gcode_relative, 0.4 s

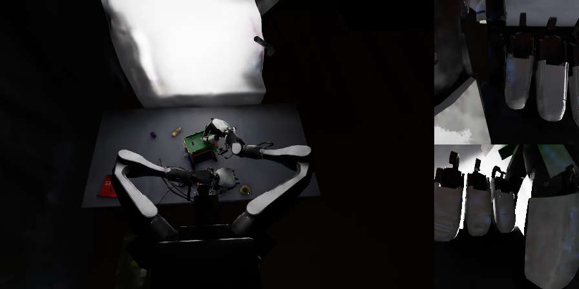R 454 -3 144, 0 97 -26, -100 1 3, 0, tips 40 85 66, 40 60 72, 24 76 9, 40 74 -4, 55 73 -17. L 214 -98 14, -54 -18 -82, 31 -95 0, 30, tips 32 -99 73, 32 -43 75, 19 -71 12, 33 -72 -1, 47 -71 -13. Camera -169 -33 1194, 48 -3 -88, -4 -100 1

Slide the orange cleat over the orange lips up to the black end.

T1 G91 G1 X0.0 Y0.0 Z0.0 A-0.2 B0.1 C0.1 S0.0
T2 G91 G1 X-0.7 Y-0.1 Z-3.4 A-0.3 B0.4 C0.1 S0.0
T2 M100 (thumb) 1.1 10.2 -3.1
T2 M100 (index) -0.1 -8.0 -3.1
